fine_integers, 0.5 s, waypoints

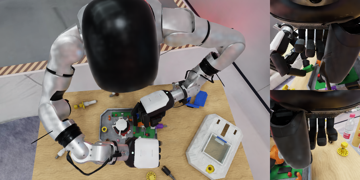R 241 42 233, -26 2 -97, 12 99 -1, 13, tips 4 96 210, -9 156 198, -14 78 131, -32 80 122, -51 87 115. L 167 50 237, 24 -22 -94, 11 97 -20, 50, tips -54 -80 191, -71 -184 184, -50 -79 119, -66 -79 108, -83 -84 96. Camera 295 -6 895, -39 5 -92, 13 99 0
24061,4247,23258,-1721,-28725,-108,1349,444,9615,20996,-922,15600,19818,-1424,7814,13079,-3181,7973,12216,-5141,8725,11525,16658,4958,23686,1218,28675,-3168,5028,-5384,-8024,19093,-7108,-18366,18446,-4958,-7905,11888,-6562,-7858,10811,-8339,-8363,9598

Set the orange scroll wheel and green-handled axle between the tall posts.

23633,4256,23389,-1607,-28714,-44,0,450,9551,20984,-920,15570,19813,-1422,7812,13071,-3173,7967,12188,-5141,8725,11524,16642,4957,23678,1207,28671,-3161,2708,-5364,-7945,19063,-7107,-18305,18454,-4956,-7904,11886,-6558,-7857,10804,-8333,-8361,9590
